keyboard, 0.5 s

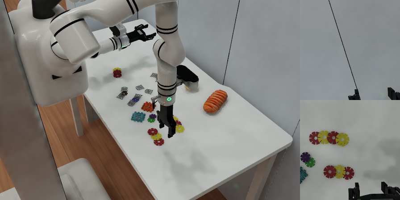R 58 797 764, 2 100 2, 52 0 -86, 49. L 0 742 1378, 80 1 61, 58 26 -77, 62. Camera 909, 0 65 76, 100 0 0

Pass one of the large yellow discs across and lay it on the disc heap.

R> a3 s2 k1 j1 x1
